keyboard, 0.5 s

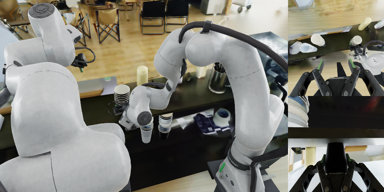R -114 834 953, -36 47 80, -91 0 -41, 75. L -301 491 768, -8 88 48, 99 0 17, 91. Camera 1209, 1 63 78, 100 -1 0

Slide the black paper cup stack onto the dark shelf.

R> d8 r29 s20 x40
